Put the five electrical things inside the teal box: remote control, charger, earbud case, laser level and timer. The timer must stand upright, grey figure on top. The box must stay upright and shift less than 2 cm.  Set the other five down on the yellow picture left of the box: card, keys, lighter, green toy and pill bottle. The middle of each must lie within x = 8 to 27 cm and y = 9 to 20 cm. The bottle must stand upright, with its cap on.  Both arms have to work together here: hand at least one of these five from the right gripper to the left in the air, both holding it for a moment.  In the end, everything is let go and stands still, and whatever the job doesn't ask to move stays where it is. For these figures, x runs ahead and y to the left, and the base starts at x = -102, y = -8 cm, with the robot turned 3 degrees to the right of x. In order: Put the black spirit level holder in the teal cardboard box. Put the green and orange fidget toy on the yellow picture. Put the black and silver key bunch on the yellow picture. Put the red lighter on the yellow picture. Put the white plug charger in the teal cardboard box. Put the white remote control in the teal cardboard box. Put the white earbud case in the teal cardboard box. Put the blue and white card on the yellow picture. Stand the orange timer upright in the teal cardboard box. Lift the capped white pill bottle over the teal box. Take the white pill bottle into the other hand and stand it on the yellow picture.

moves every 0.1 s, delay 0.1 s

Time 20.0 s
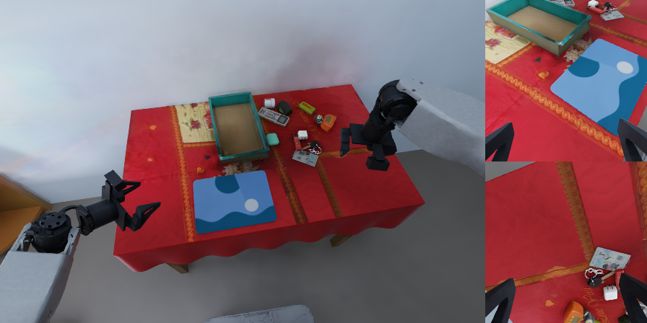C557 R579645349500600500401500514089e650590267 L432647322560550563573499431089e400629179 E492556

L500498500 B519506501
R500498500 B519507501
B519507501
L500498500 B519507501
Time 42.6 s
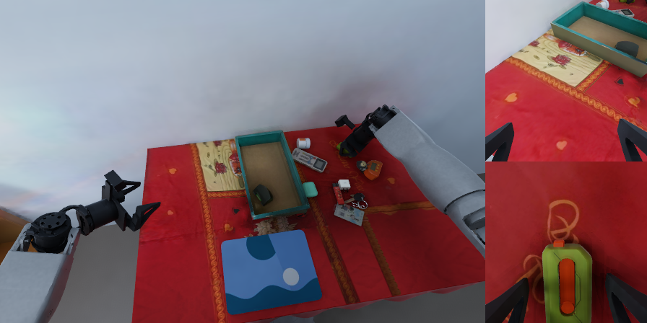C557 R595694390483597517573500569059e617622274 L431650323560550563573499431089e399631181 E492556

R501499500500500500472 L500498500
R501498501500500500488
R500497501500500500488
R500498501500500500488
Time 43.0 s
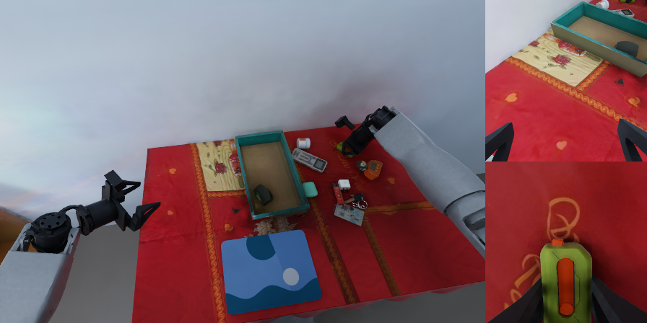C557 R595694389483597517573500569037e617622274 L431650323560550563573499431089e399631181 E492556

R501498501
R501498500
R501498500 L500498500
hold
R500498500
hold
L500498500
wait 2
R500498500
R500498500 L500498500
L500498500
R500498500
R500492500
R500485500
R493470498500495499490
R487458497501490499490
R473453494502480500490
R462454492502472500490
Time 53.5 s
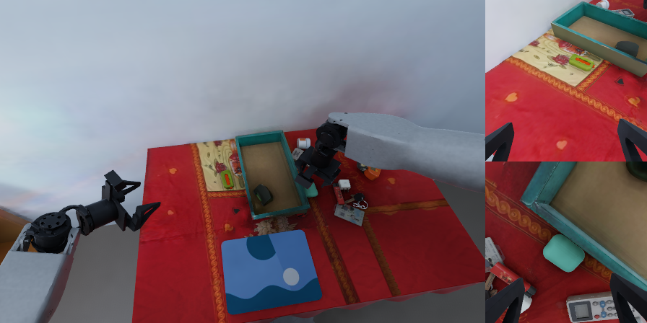C557 R553671344497600492426504567073e637588286 L431650323560550563573499431089e399631181 E492556

R539499492501512499500
R543499492502513499500
R529498495502509499500
R543499491502513498500
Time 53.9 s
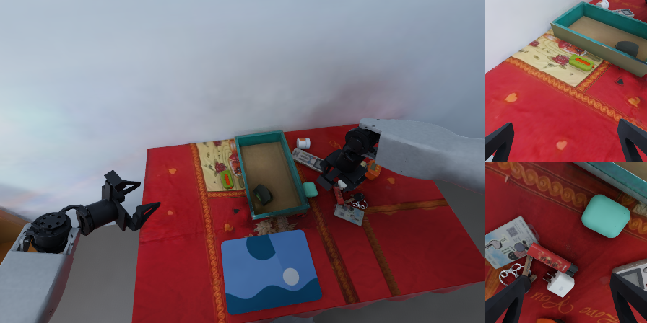C557 R569671341498600496439502579073e648584275 L431650323560550563573499431089e399631181 E492556

R558501490503519498500
R562507489502520498500
R561512488501518497500
R536516493501512499500
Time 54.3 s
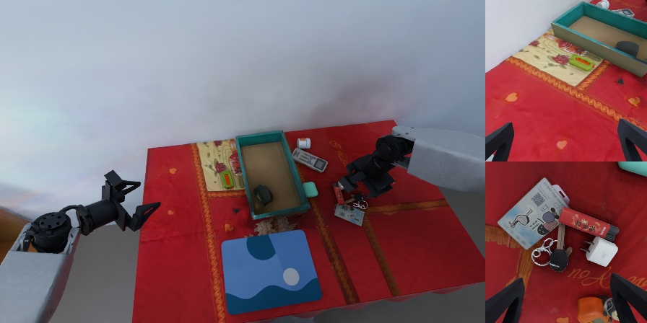C557 R589673337499600499459500591073e657579265 L431650323560550563573499431089e399631181 E492556

R518518495501507500500
R505516498
R500513498
R497508500
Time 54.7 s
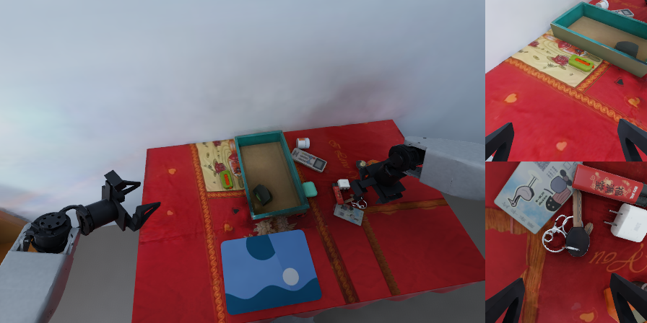C557 R597679336500600501468499595073e659578260 L431650323560550563573499431089e399631181 E492556

R497505500
hold
hold
hold
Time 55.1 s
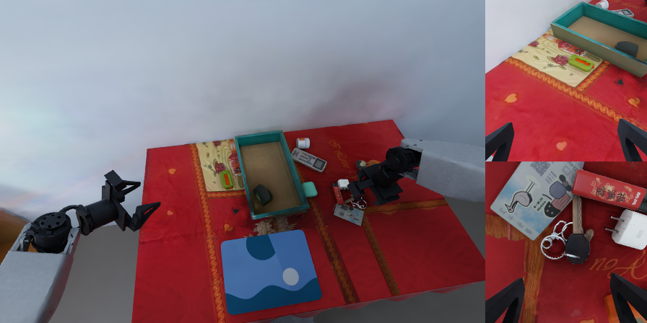C557 R596681336500600501468499595073e659579261 L431650323560550563573499431089e399631181 E492556

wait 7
R500498500
hold
hold
R499501499
R498505498
R497517497
R497526497
R498528497
R498524498
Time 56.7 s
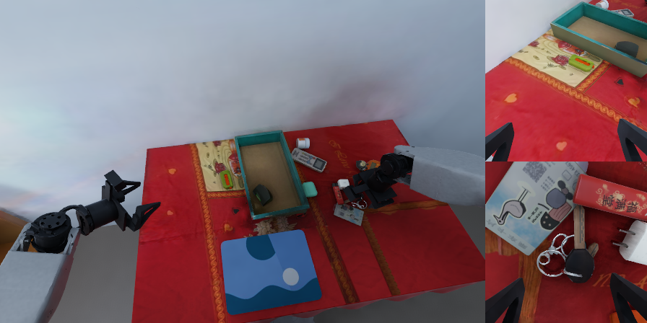C557 R595689335499600501468499595073e657582262 L431650323560550563573499431089e399631181 E492556

R499515500
R500509501
R500504500
R500504501
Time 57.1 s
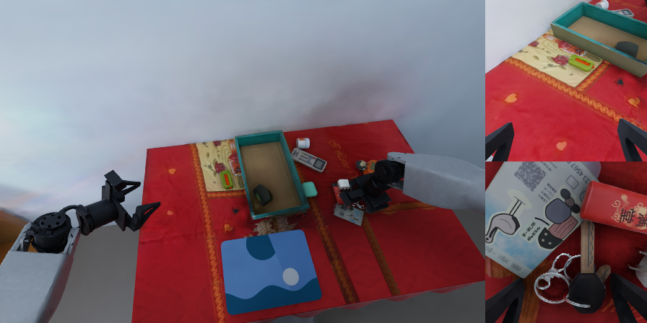C557 R595695335499600500469500595073e655585263 L431650323560550563573499431089e399631181 E492556

R500504501
R500503500
R500503500501499499467
R500503500501499499467
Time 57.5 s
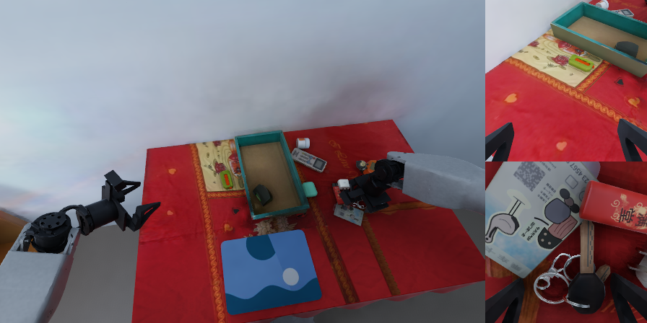C557 R595695335499600499469500595068e655585263 L431650323560550563573499431089e399631181 E492556

R499503501501499500479
R499503501501500500487
R499503501501500500487
R499503501501500500487
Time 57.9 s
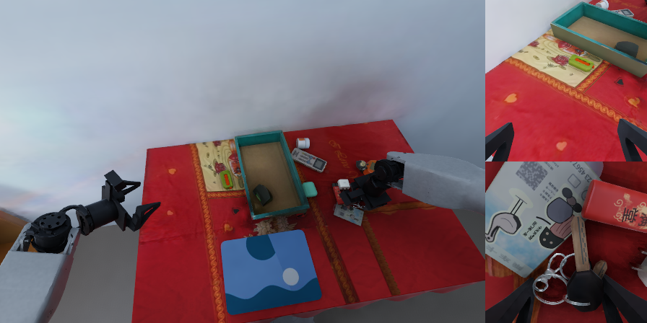C557 R595695335500600499469501595055e655585263 L431650323560550563573499431089e399631181 E492556

R499503501
R499503501
R499503501
R499503501
R499503501
R499503501
R499503501
R499503501
R499503501
R499503501
R499503501
R499503501
R499503501
R499497501
R499490501
R492474503501499500490
R487459505501498500490
R475451512502497500490
R466451520503497500490
R451464522502496500490
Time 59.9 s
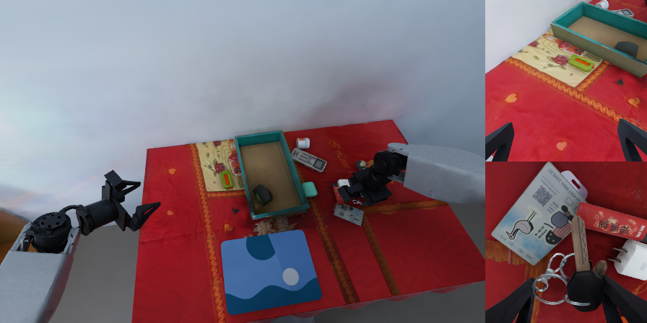C557 R589683335501600498466502594055e655583265 L431650323560550563573499431089e399631181 E492556

R436476522501494501490
R428486522501493501490
R451491516501496501490e473517524
R454494516502496501490e472517522
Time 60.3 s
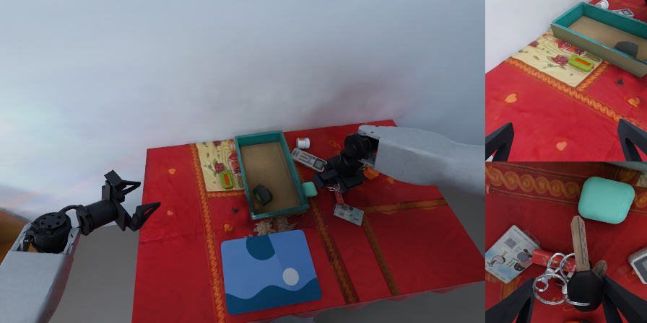C557 R566675342500600499459501591055e646587276 L431650323560550563573499431089e399631181 E492556

R475498510
R464499512500498499490
R469497509
R454493514501496501490
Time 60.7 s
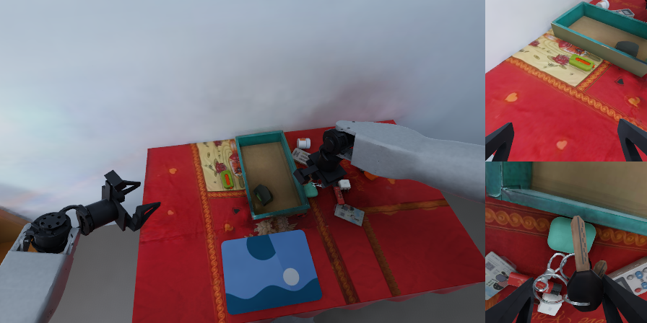C557 R555676346500600499457501590055e637593283 L431650323560550563573499431089e399631181 E492556

R466493513501497501490
R460493517501497500490
R469494512
R459495515501497500490
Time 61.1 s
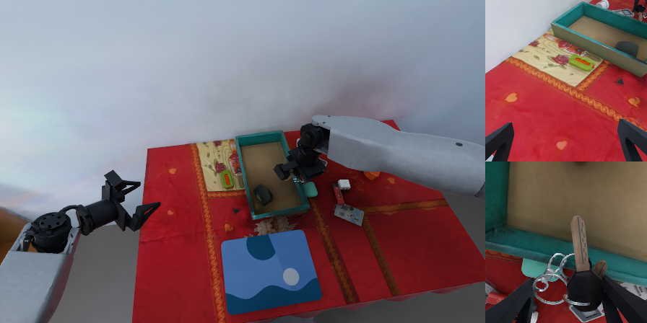C557 R540675351500600499453501588055e627596291 L431650323560550563573499431089e399631181 E492556

R467494511501497500490
R456494515501496500490
R449494517501496500490e455509519
R459493515501497501490e464507514
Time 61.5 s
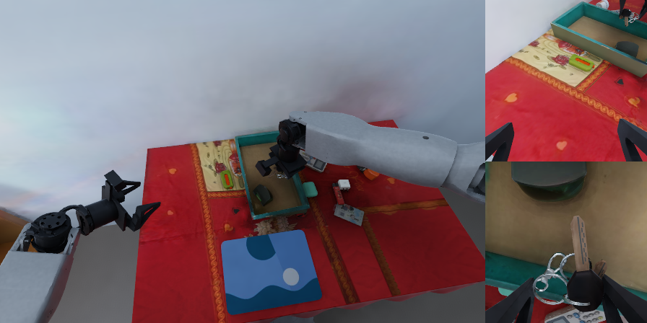C557 R527675355501600499450501587055e615599297 L431650323560550563573499431089e399631181 E492556

R448493513501496502490
R442495516500495500490
R430495524501494499490
R417490524501493500490e419498522
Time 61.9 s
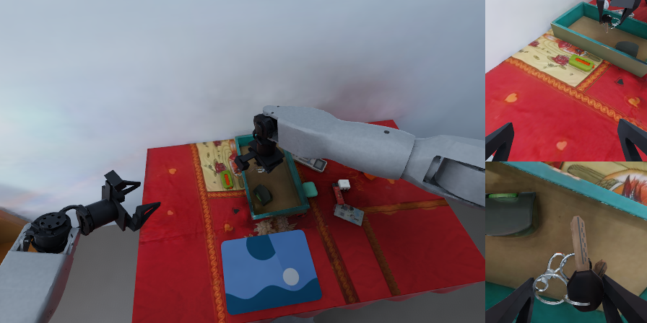C557 R510676361500600499446501584055e599602303 L431650323560550563573499431089e399631181 E492556

R412490524501493501490e412496518
R408491525501492501490e403493514
R412495525501493500490e401492509
R417497525501493500490e402490503
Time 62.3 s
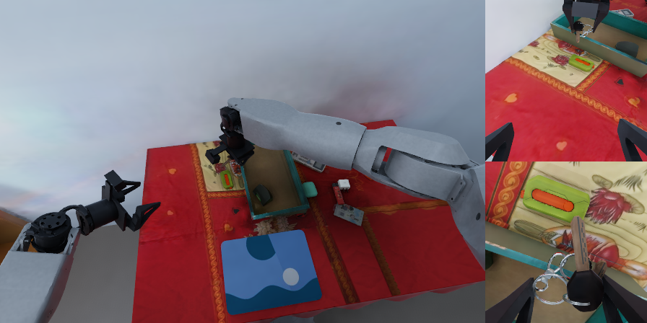C557 R487675368499600500441500580055e576602308 L431650323560550563573499431089e399631181 E492556

R432497519501494500490e419490501
R444501514501495500490e431492497
R456505510501496500490e443494495
R474508505e464497494
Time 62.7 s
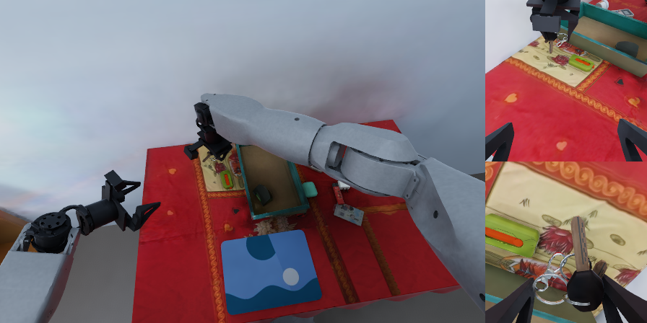C557 R470677374499600500436500577055e555601309 L431650323560550563573499431089e399631181 E492556

R491508501
R503505502
R505504504
R504501503
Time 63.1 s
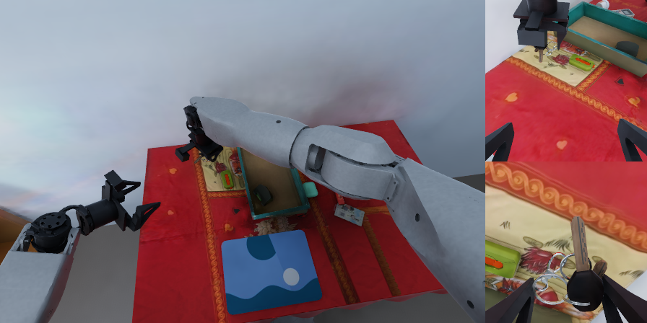C557 R464680374499600500435499576055e547600308 L431650323560550563573499431089e399631181 E492556

R502499502
R501497502
R501497502
R501497501
R501497501
R501498502
R500498501
R500497501
R500498500
hold
hold
R500498500
R500498500
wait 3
R501503501
R502507502
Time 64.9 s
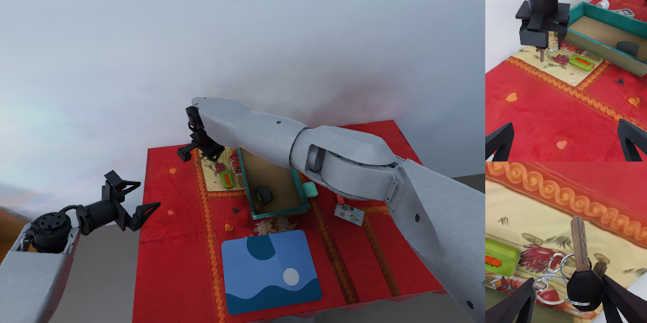C557 R465681375499600501435499576055e546601307 L431650323560550563573499431089e399631181 E492556

R502519502
R501529500
R499529496
R497524493
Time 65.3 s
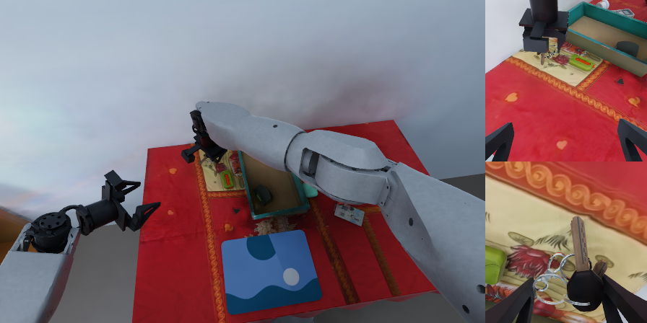C557 R467688377499600501436499577055e543602306 L431650323560550563573499431089e399631181 E492556

R497513496
R497506497
R498501499499500500514
R500499500499500500514
